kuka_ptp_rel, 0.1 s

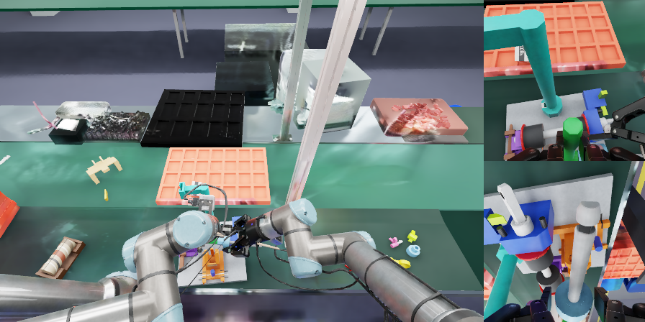R joints 100 -95 137 -142 -45 -74, 326 80 155, 0 72 -69, -100 2 1, 52. L joints 22 -123 136 -115 -64 -244, 343 124 216, 48 -2 -88, -3 -100 0, 20. Camera -59 10 974, 68 4 -73, 5 -100 0

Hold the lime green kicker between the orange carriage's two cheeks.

R: PTP_REL {A1 -0.72, A2 -1.02, A3 -0.16, A4 1.89, A5 0.12, A6 -1.01}
R: GRIP(51.7)
L: PTP_REL {A1 0.56, A2 -0.06, A3 0.03, A4 0.21, A5 -0.39, A6 0.49}
L: GRIP(0.0)
